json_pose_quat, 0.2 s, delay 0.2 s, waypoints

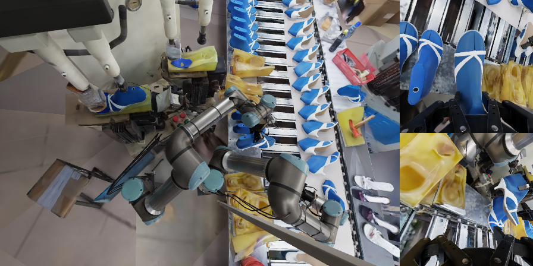R -64 -696 156, 63 48 -61, 71 -2 71, 87. L 228 -499 242, -37 2 -93, -92 -14 37, 51. Camera -25 -84 1347, 27 -8 -96, -10 -99 5
{"right": {"position": [-0.064, -0.696, 0.156], "rotation": [0.099, 0.571, 0.692, 0.430], "gripper": 0.087}, "left": {"position": [0.228, -0.499, 0.242], "rotation": [0.118, 0.739, -0.647, -0.150], "gripper": 0.051}}

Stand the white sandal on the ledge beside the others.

{"right": {"position": [-0.198, -0.765, 0.136], "rotation": [0.011, 0.727, 0.666, 0.166]}, "left": {"position": [0.214, -0.518, 0.199], "rotation": [-0.017, 0.691, -0.716, -0.096], "gripper": 0.011}}
